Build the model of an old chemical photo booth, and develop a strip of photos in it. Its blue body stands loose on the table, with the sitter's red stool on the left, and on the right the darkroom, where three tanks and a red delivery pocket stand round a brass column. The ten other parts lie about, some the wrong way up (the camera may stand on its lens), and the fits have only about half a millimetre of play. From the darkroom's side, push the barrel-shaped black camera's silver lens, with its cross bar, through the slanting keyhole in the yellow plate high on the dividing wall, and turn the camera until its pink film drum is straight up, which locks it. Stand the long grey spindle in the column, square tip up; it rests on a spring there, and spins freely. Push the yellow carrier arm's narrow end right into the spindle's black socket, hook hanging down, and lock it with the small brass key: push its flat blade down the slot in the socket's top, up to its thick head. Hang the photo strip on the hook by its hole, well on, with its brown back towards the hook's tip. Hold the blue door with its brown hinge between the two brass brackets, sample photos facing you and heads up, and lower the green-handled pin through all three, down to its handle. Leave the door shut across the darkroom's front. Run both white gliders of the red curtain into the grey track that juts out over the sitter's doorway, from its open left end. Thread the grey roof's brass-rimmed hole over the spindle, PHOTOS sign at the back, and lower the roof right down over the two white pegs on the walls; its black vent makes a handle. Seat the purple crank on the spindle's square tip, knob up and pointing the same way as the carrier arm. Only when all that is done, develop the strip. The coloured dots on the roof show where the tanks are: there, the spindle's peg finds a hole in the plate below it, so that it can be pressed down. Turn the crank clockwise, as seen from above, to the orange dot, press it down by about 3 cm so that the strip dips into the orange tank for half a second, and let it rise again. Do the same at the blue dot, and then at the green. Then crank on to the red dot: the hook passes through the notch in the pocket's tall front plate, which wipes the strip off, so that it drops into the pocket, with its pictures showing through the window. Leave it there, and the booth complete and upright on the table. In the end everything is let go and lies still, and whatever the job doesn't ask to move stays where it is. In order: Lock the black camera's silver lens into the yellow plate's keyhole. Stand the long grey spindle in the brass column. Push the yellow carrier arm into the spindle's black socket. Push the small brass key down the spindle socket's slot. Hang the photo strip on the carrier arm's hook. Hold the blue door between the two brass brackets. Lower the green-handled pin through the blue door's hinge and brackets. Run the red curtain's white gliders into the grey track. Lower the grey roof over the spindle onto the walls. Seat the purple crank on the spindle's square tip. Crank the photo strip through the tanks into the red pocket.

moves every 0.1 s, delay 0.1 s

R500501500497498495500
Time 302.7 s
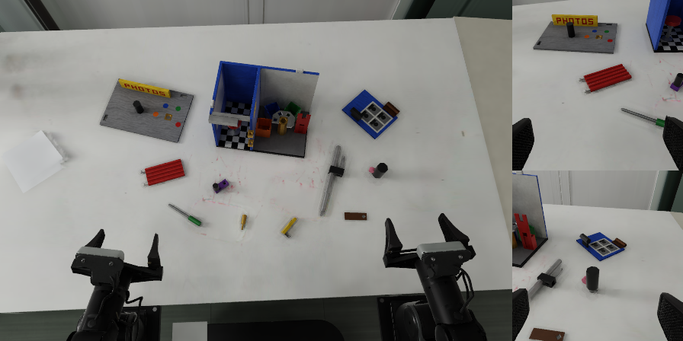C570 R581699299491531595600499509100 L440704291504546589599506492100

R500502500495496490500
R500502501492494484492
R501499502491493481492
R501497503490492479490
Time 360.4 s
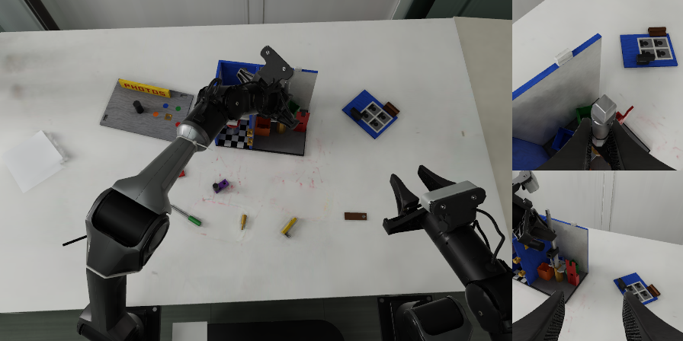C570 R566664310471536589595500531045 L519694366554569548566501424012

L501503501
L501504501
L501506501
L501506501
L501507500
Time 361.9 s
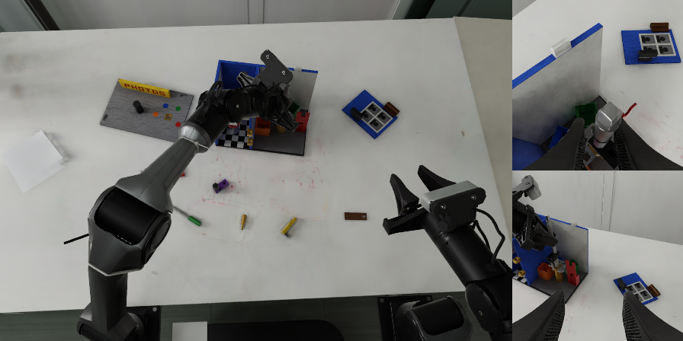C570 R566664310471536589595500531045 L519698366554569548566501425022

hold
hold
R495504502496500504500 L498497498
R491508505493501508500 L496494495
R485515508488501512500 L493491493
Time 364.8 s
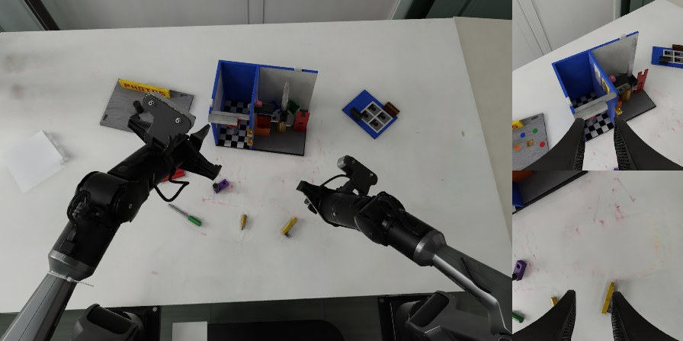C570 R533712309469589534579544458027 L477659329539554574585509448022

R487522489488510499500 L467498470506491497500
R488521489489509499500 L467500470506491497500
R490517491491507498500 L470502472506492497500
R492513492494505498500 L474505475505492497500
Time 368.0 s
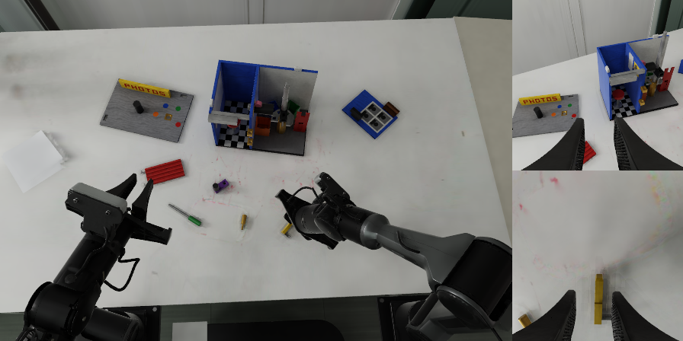C570 R524732305477595520572531438027 L456661305527538589594508468022

R499513500
R500511500
R500511499
R500512499
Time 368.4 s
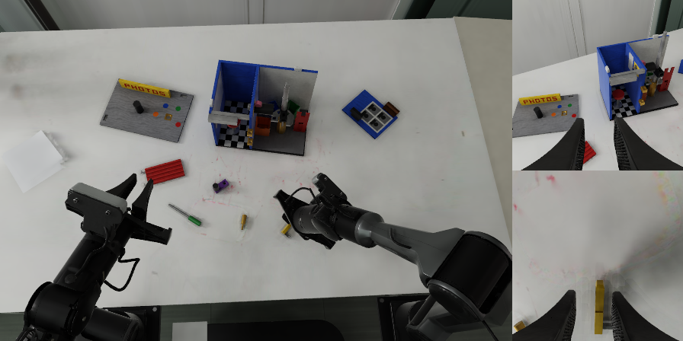C570 R524734306477595520572531438027 L456661305527538589594508468022

R501511499
R502508499
R502506499
R502505498
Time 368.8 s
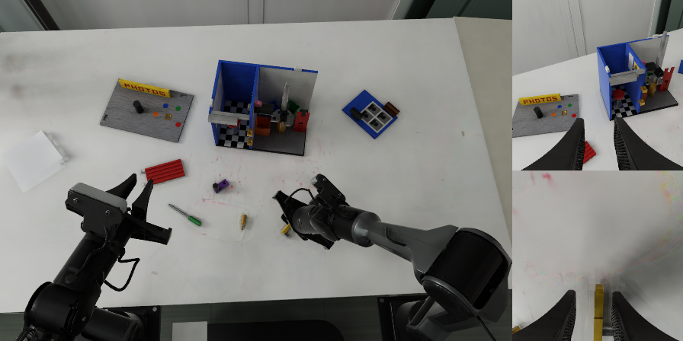C570 R523736306477595520572531437027 L456661305527538589594508468022

R502505498
R502505498
R502504499
R501502499
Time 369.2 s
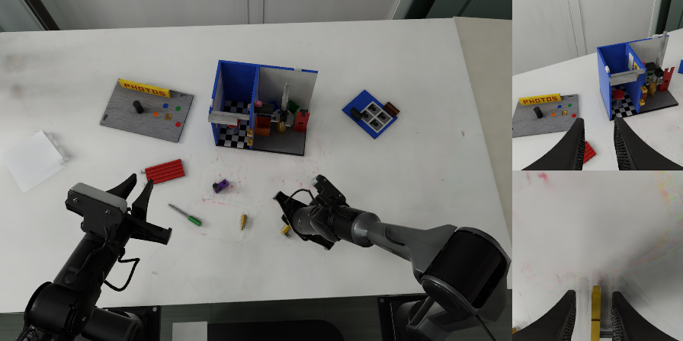C570 R524737306477595520572531437027 L456661305527538589594508468022

hold
hold
hold
R500500500500501500473
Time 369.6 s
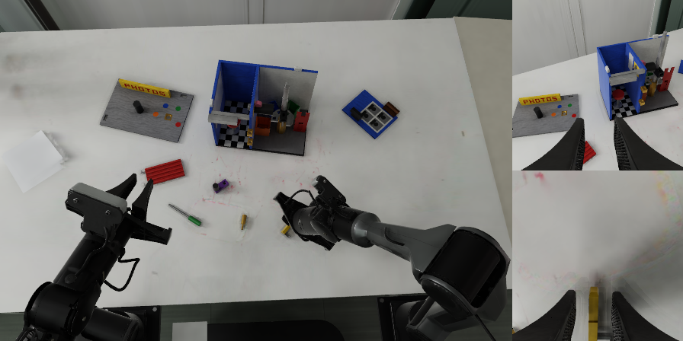C570 R524737306477595520572531437027 L456661305527538589594508468022

R500500500500501500473
R500500500500501500487
R500500500500500500495
R500500500500500500495
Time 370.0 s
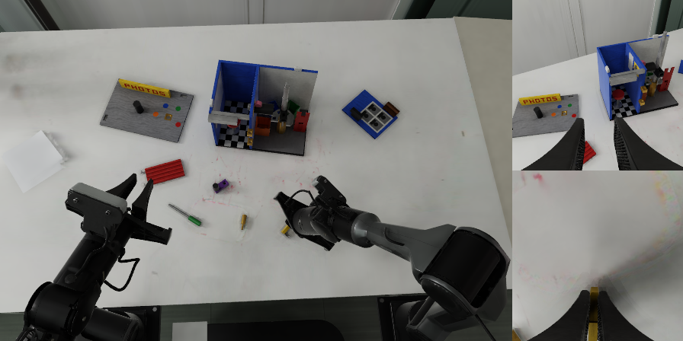C570 R524737306477595520571531436006 L456661305527538589594508468022

R500500500500500500495
R501493499499499499495
R502486497
R502480497 L507504500495501496500
R500474499499500501495 L514507500491503493500
R491471504499498505495 L522512501486504490500
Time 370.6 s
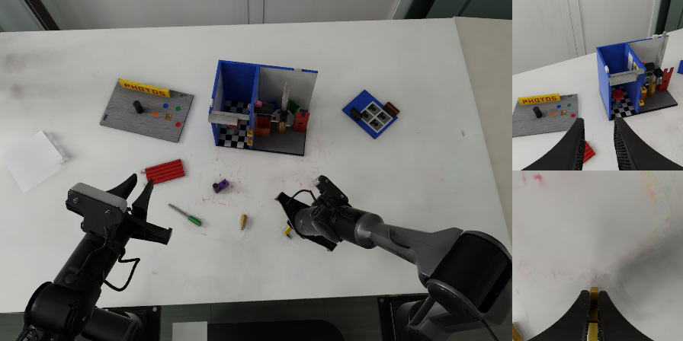C570 R525735305479596519572529437006 L456661305528538588594506468022

R484469507500496509495 L527515501482505488500
R481463509500493512495 L528514500481506489505
R481457509501491514495 L528513498482506489505
R484461508501492512495 L522510498486505492500
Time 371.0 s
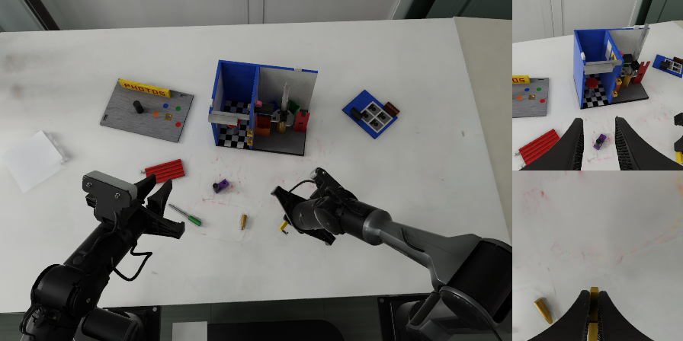C570 R521726306470594517574534442006 L464665306537548580593488464024

R484459507503491512495 L521509498487504493500
R484456508505491513495 L521509497487504494500
R483454509506490514495 L522509497486505493500
R483451510507491515495 L524510496485505492505
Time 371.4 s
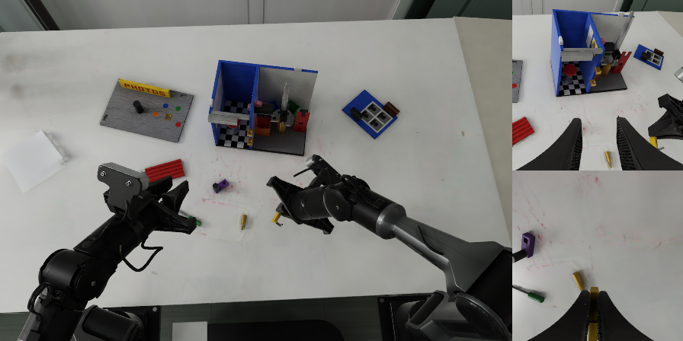C570 R516715308457589516574545450006 L470668306544554572590475463026

R483450510508490515495 L526510495484505492505
R485453508508491514495 L523508496486504493500
R487452508510491514495 L524508495485504493500
R488451508511491514495 L526508494483505492500
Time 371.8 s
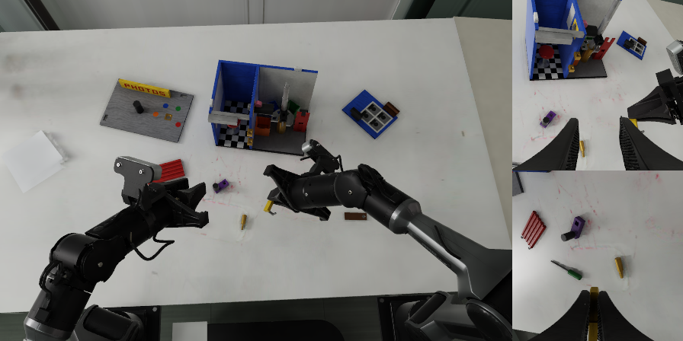C570 R511702311443580517571559462006 L477670306552559562585462465030

R490456508510492512495 L524507493485505493500
R492459508510494511495 L526507492484505492500
R495464507509495509495 L527507491484505492500
R496470505507496507495 L524506492486504494500
